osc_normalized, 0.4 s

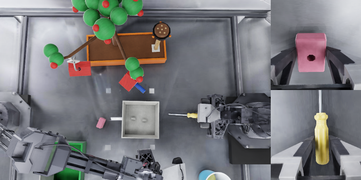R 16 -257 29, 2 44 -90, 100 -5 -1, 18. L -175 -50 27, -3 8 -100, -100 -9 2, 38. Camera -6 -5 883, 14 -2 -99, 0 -100 2

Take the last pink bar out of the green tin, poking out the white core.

[0.000, 0.003, -0.060, 0.000, 0.000, 0.000, 0.89, 0.001, -0.006, -0.053, -0.007, 0.004, -0.011, 0.07]
